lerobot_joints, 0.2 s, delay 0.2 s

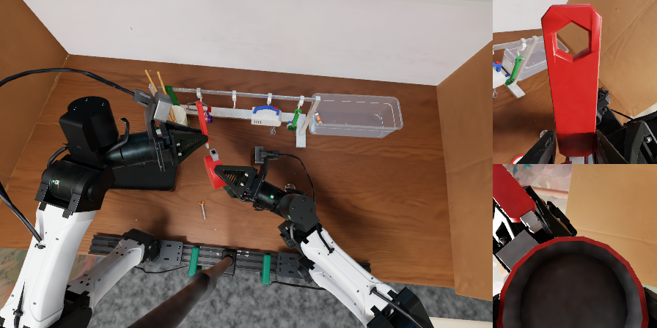R joints 44 57 22 54 -30 94, 181 28 349, 27 92 28, 19 23 -95, 76. L joints -12 57 72 -39 51 -16, 232 68 415, 42 -87 -26, -68 -49 54, 22. Camera 17 -44 871, 34 2 -94, 10 -100 1
{"right_j1.pos": 44.4, "right_j2.pos": 56.9, "right_j3.pos": 22.1, "right_j4.pos": 54.2, "right_j5.pos": -29.7, "right_j6.pos": 93.9, "right_grip.pos": 81, "left_j1.pos": -11.9, "left_j2.pos": 57.5, "left_j3.pos": 72.0, "left_j4.pos": -39.3, "left_j5.pos": 50.5, "left_j6.pos": -15.9, "left_grip.pos": 23}

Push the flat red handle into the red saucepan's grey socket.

{"right_j1.pos": 45.6, "right_j2.pos": 58.3, "right_j3.pos": 20.3, "right_j4.pos": 55.7, "right_j5.pos": -31.5, "right_j6.pos": 100.2, "right_grip.pos": 37, "left_j1.pos": -12.6, "left_j2.pos": 55.0, "left_j3.pos": 70.6, "left_j4.pos": -38.1, "left_j5.pos": 49.9, "left_j6.pos": -18.1, "left_grip.pos": 0}
